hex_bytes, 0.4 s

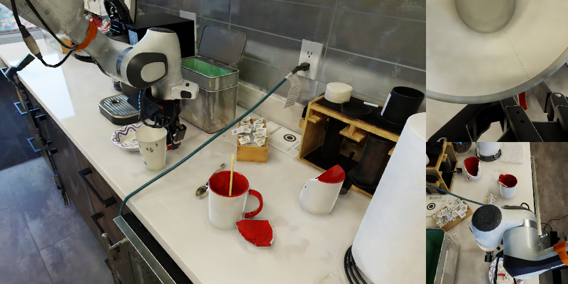R -123 511 765, 1 100 0, -63 0 78, 33. Camera 533, 1 55 83, 100 -1 0

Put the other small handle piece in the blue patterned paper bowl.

7FF7FC7FD80080680AFED
